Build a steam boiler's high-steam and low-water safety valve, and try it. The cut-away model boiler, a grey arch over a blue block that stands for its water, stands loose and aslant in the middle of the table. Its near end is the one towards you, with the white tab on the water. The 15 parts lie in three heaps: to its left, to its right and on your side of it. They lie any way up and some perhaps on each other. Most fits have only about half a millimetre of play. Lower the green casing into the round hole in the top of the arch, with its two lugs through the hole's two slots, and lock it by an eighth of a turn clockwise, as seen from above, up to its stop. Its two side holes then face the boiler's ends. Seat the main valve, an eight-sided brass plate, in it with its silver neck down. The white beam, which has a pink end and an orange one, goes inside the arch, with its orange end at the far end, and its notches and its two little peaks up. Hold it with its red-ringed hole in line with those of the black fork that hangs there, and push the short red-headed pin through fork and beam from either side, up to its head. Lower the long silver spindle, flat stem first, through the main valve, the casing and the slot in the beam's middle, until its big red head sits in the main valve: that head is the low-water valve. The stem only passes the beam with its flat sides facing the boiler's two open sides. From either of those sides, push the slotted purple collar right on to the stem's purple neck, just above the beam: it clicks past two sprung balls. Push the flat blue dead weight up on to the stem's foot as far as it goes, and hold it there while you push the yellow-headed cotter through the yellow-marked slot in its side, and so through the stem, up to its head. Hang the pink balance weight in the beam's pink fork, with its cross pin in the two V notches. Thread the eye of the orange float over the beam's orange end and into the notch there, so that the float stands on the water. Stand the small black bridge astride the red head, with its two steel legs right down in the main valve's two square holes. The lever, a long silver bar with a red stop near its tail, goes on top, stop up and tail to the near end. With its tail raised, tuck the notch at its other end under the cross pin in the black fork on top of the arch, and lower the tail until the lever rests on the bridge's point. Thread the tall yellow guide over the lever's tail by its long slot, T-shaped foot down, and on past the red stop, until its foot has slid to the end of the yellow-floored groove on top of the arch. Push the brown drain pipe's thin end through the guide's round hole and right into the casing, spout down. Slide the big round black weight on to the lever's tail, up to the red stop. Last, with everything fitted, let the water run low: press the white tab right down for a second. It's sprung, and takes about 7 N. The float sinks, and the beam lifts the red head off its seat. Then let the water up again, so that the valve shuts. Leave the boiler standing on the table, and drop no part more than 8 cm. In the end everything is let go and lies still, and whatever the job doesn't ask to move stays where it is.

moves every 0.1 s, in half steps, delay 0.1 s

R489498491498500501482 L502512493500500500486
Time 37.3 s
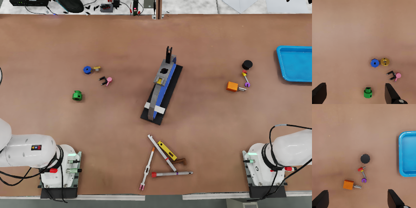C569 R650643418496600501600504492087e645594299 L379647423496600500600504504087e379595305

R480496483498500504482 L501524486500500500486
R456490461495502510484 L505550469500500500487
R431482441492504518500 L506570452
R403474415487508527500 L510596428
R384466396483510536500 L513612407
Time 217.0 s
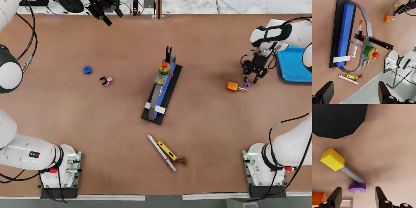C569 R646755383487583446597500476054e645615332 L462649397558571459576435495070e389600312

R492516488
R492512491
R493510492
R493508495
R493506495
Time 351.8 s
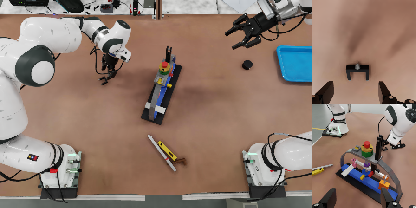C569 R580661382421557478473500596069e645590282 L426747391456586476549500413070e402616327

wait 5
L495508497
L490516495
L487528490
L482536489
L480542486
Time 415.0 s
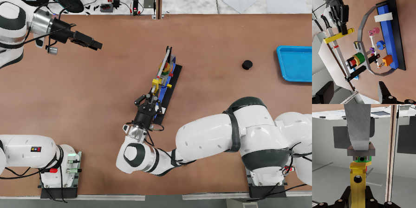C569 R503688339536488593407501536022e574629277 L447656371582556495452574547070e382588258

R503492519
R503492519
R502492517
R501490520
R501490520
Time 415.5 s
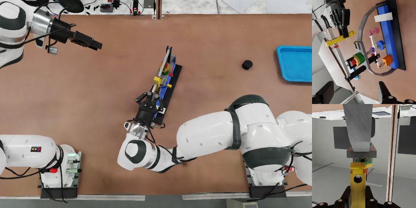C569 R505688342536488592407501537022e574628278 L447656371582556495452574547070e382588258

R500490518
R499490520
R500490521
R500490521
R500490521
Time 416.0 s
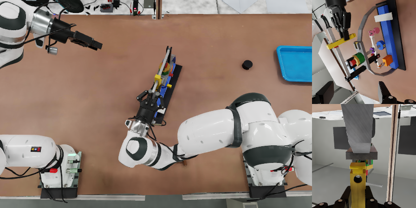C569 R506688344536488592407501537022e575627279 L447656371582556495452574547070e382588258

R501490523
R500490521
R501490523
R501490523
R500490521
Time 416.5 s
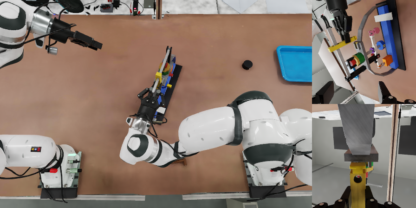C569 R507688347536488592407501537022e576627280 L447656371582556495452574547070e382588258

R499490517
R498490513
R495490510
R495490507
R495490507
R495490507
R495490507
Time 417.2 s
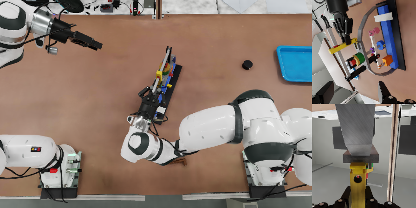C569 R507688349536488593407501536022e576626281 L447656371582556495452574547070e382588258

R495494504
R497496500
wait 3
R500500503
R502500509
R502500509
R502500509
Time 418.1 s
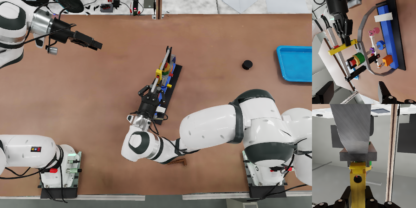C569 R507687350535487593406501535022e576626281 L447656371582556495452574547070e382588258

R502500506
R501500504
hold
hold
hold
hold
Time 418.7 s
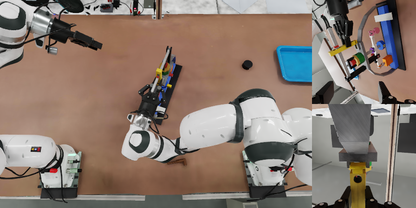C569 R507687351535487593406501535022e577625282 L447656371582556495452574547070e382588258

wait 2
R503500503
R504500507
R505500512
R506500513
R505500515
R506498513
R506498513
R506498513
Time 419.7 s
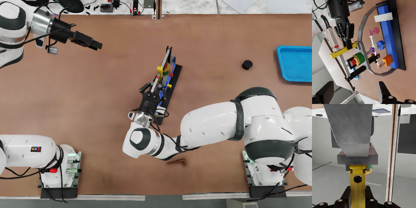C569 R508687354535487593406501535022e577625283 L447656371582556495452574547070e382588258

R506498513
R507498515
R507498515
R507498515
R506498510
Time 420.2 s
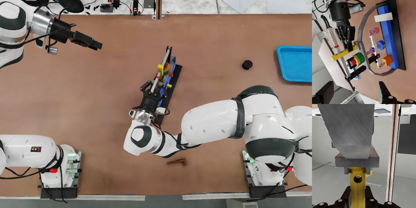C569 R509687356535487593406501535022e578624284 L447656371582556495452574547070e382588258

R504498507
R503498503
R503498503
R503498503
R503498503
R503498503
hold
R501498502501500502534
R500498497500500500534
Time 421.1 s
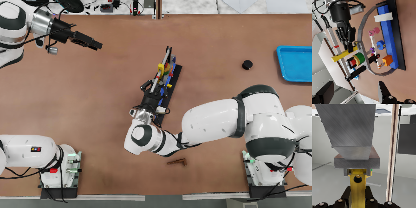C569 R509687357535487593406501535022e578624284 L447656371582556495452574547070e382588258

R500498497500500500534
R499500496500500500524
R494504484499500498512
R488508474
R479510452
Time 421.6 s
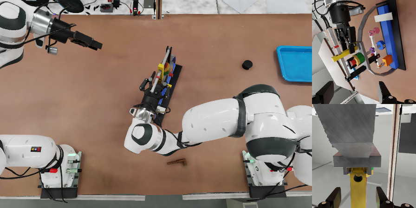C569 R510686358535487593407501536056e578624284 L447656371582556495452574547070e382588258

R472514431
R484516405
R498520388
R537524396
R572526412496506501500
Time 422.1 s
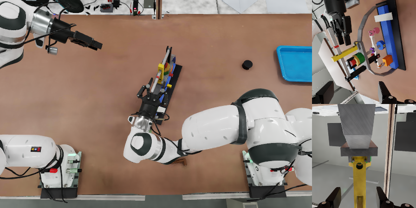C569 R507685347532486594405501533056e578623280 L447656371582556495452574547070e382588258

R605518435496506501500
R627500451496506501500
R645476470496506501514
R659460482493506501514
R659450495487514506512
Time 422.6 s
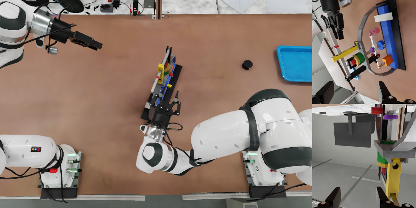C569 R524686339534484593406501534063e584616277 L447656371582556495452574547070e382588258

R654448504482520510500
R630454507473532518500
R607464505466542524500
R584472502462550530500 L509500489503504500470
R567480498459554532500 L518500482505508503470
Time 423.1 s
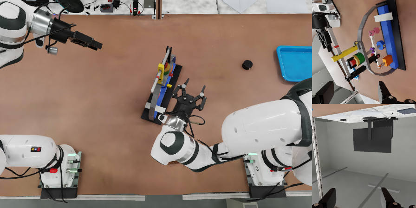C569 R550676343549496587413497549070e602601278 L447656371582556495452574547069e382588257

R553484497458554534500 L540500458517518507471
R541486496459556535500 L556500439525528510487
R534486497460556537500 L573502416537544513500
R530488495460556540500 L581504401548556516500
R523488493463556543500 L583508397554568517500
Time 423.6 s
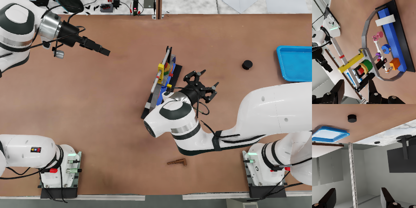C569 R563671346573524564436491576070e611596280 L457655362579560490458566562039e383589253

R522488492464556544500 L578510398558574518500
R518486490465556546500 L572510403558578516500
R515486490468556546500 L569508412559582513500
R512486490471556549500 L567504418558584509500
R508486491475556551500 L569500424556588507500
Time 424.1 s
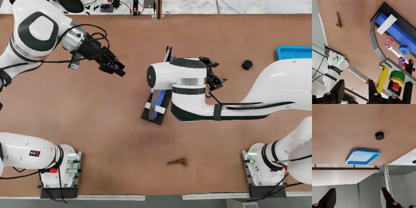C569 R573667348580552529470493595070e618594283 L473657341567571479489537592039e382591246

R505484490478558551500 L568498428555590505500
R505482490479558552500 L569498433554592504500
R502480490482558553500 L570500437551596501500
R501478492483558554500 L572502440550598499500
R499476493486558554500 L574508444546600498500
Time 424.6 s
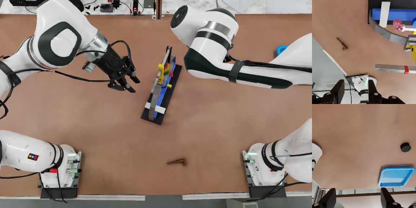C569 R580664350565576495508500600070e626592284 L485657324552581473541505591039e381591245

R498474494488558553500 L575510446543602495500
R496472495489558554500 L576514447540602492500
R497472497489558554500 L576518450539604490500
R497472497490558553500 L576522450538604489500
R499470498490558553500 L576524450535606488500
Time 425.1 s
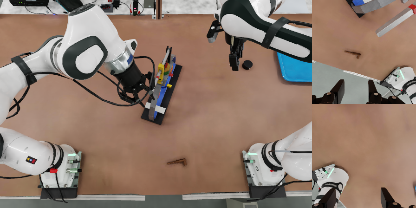C569 R586660354532590472543513589070e637590281 L497660310538587469585481550039e383589250

R497468500493558553500 L576528450534606487500
R494466502493558553500 L576532453532608485500
R491462508495558555500 L576538456531608484500
R488458510495558555500 L576542456530608482500
R473456518496558554500 L574550457527608479500
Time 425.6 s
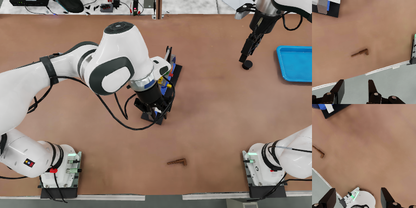C569 R592655358490593465567532567070e648589274 L508666298526591469594468485039e387588259

R460456524496558554500 L573556456524608479500
R435464522496558554500 L570562458523610478500
R418470521496556554500 L570568461523610478500
R407476517495554552500 L566574464522610476500
R404478514496550551500 L565580465519608476500
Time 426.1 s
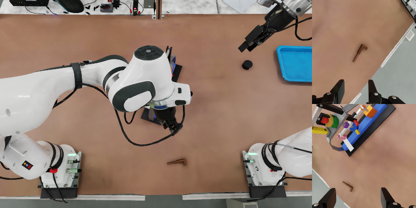C569 R588651364450583476574555539070e655590265 L518676288519594470558465427039e394588268

R413478509495544544500 L562588468517608474500
R421476507497536537500 L559592470517608474500
R434472504498526528500 L554600474516608473500
R443468501498518523500 L553604476515608471500
R453466498499510517500 L550612475512608471500
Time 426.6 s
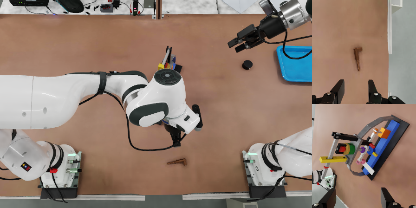C569 R578652367430570491568571520070e659591259 L525692281515594471495471404039e403591278

R460466500499504511500 L546618476512606471500
R465466499499502508500 L544626475511604470500
R465466499499500508500 L545632472509604468500
R465466499499500508500 L545640469509602468500
R465466499499500508500 L544646465509600468500
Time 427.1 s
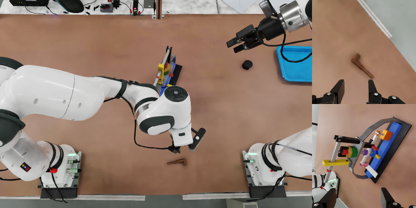C569 R576652367427568493566572518070e660592257 L531712277515594470434486426039e414598290

R472470501501500507500 L545648461508592469500
R481478503 L546648458504586470500
R490486504 L544632462503568476500
R495494504 L541618468501554483500
L536592477501534489500
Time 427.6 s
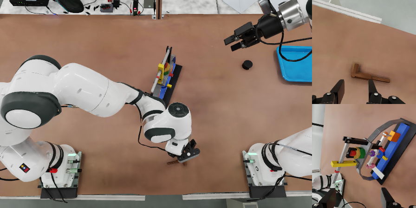C569 R572648367425566493564575518070e660592257 L536735270515593466406503467039e426609302

L529570485502522493500
L523548493505514496500
L517532498504512499500
L514524501504512499500
L511524504504510499500
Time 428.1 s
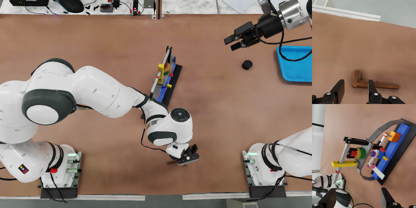C569 R572648367425566494564575518070e660592257 L539742267516592464404506474039e431616305

L508526503504510499500
R501502502 L508526503504510499500
R501502502 L508524501503508500500
R501502502 L509518498
R501502502 L506512498
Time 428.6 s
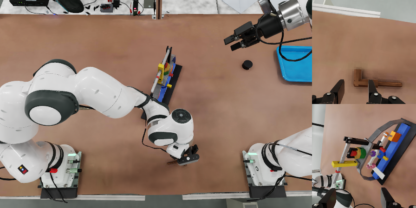C569 R572648367425566493564575518070e660592257 L540744268515593466403508478039e432617305

R501502502 L502504499
R501502502
L495496504
L494494502
L494496502
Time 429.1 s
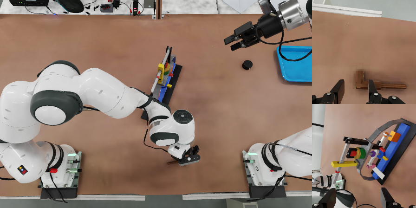C569 R572648367425566493564575518070e660592257 L541746268515592465403508478039e434619305

L494496502
L494496502
L494496502
L496494501
L496494501
L497496503
L496496501
L496498501
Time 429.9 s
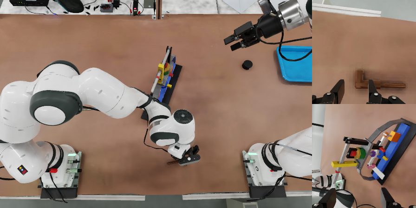C569 R572648367425566493564575518070e660592257 L541745268515593465403507479039e434619305

L496500501
L494500500
L494500500
L494502500
L499508496
L502516490501500502500
L507528486504500505500
L511540482507500508500
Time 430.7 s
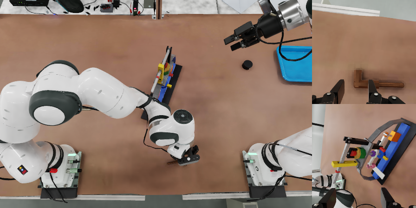C569 R572648367425566493564575518070e660592257 L540746268514593466402507479039e434619305

L516548478507500508500
L523550478504500507500
L527548479
L530548482
L528546486
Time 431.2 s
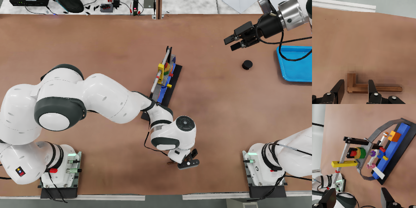C569 R572648367425566493564575518070e660592257 L539751265510595469402504481039e437620302

L528544486
L528538486
L528534486
L529528488
L528526489
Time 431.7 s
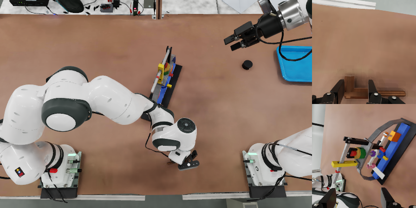C569 R572648367425566493564575518070e660592257 L539755264508595468402502481039e439623302

L529522491
L528522492
L528520492
L528520492
L525520492
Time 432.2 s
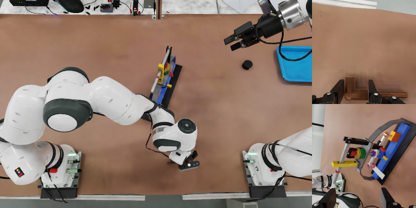C569 R572648367425566493564575518070e660592257 L539756264508595469402502481039e440624302

L518516493
L510510496
L506502500
L500494503
L497492503
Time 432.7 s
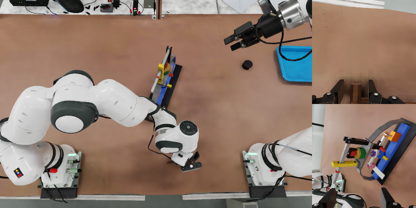C569 R572648367425566493564575518070e660592257 L543759263509594468402503480039e442628302

L496492501
L493492501
L493492501
L493492501
L493494501
L493494501
L492496499
L492498499
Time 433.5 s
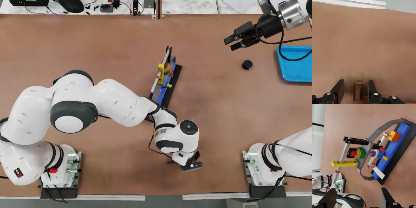C569 R572648367425566493564575518070e660592257 L543758263510594468402504480039e442627302

L490500498
L493500498
L494500500
hold
hold
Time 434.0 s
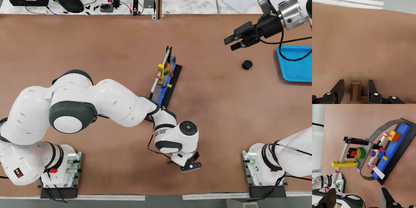C569 R572648367425566493564575518070e660592257 L542758263509594468402503480039e442627302

hold
hold
hold
hold
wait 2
L502500499500500500460
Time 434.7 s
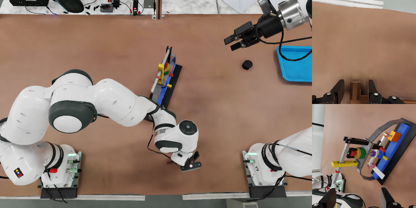C569 R572648367425566493564575518070e660592257 L542758263509594468402503480039e442627302

L502500499500500500460
L500500500500500500461
L500500500500500500477
L500500500500500500484
L500500500500500500484
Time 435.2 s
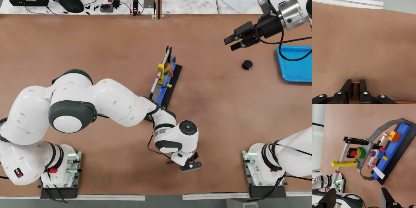C569 R572648367425566493564575518070e660592257 L542758263510594468402503480016e441626302

L500500500500500500484
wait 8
L500484500
L500470500
L494436502498492501490
L484408506497482503490
L453378516494464505490
L427360526490448506490
L402356534487434509490
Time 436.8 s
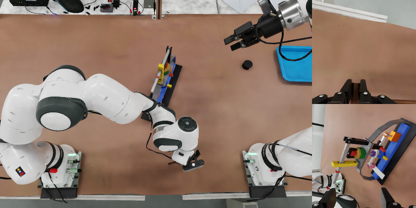C569 R572648367425566493564575518070e660592257 L542745263514593467405503469016e435619301

L392360540487426509490
L391370542485418510490
L393378542484414512490
L403388544484414512490
L429422537491438508490
